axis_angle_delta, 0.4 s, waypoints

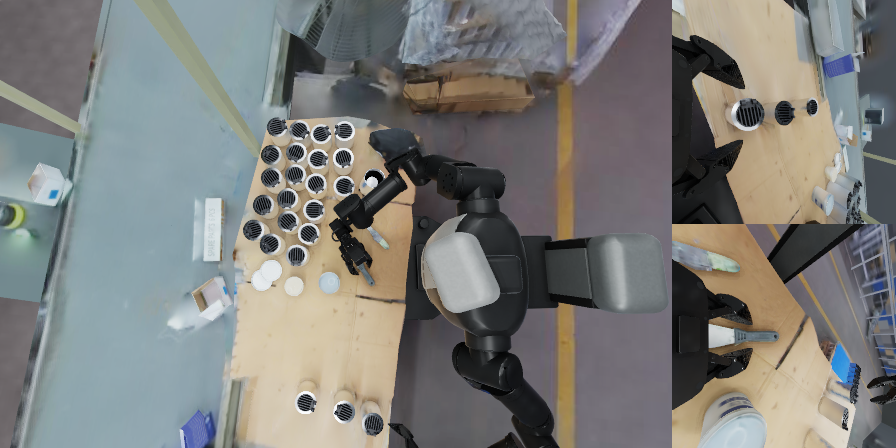R 259 -2 89, -37 58 -72, 85 52 -1, 46. L 217 598 160, 64 -31 -71, -44 -90 0, 92. Camera 370 -29 1425, 0 -12 -99, -100 2 0

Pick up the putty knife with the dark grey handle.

right position: -0.1 0.1 -0.2; rotation: 0.11 0.68 0.73 0.5; gripper: 0.8
left position: 0.0 0.0 0.0; gripper: 9.2
